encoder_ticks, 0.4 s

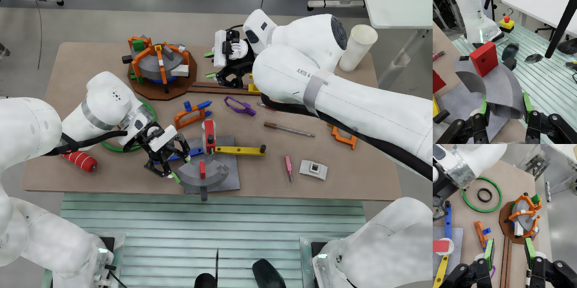R joints 43 -21 0 -134 49 151 -100, 415 18 326, 26 73 -63, 87 10 48, 44. L joints -22 -17 -3 -154 -60 102 139, 198 85 122, -56 -67 -50, -78 62 4, 51. Camera -150 0 1036, 44 0 -90, 2 -100 1
2533,1810,2044,527,2602,3769,912,44,1795,1860,2016,300,1360,3208,3625,51

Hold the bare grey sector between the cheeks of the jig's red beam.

2533,1810,2044,527,2602,3769,912,44,1786,1940,2010,373,1347,3228,3656,12
